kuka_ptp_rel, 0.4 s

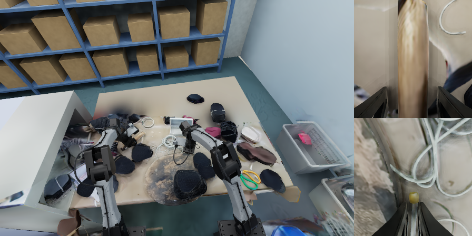R joints 25 134 108 -60 -5 -47, 418 -69 15, 3 10 -99, 95 -31 0, 15. L joints 9 138 109 -45 22 52, 527 303 14, 32 -33 -89, -71 -70 0, 54. Camera -42 3 895, 65 -1 -76, -5 -100 -3

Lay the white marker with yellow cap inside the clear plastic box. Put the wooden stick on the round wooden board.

R: PTP_REL {A1 0.47, A2 -0.01, A3 0.10, A4 -0.03, A5 0.06, A6 0.02}
R: GRIP(14.2)
L: PTP_REL {A1 0.05, A2 -0.02, A3 -0.08, A4 0.04, A5 0.02, A6 0.04}
L: GRIP(53.7)
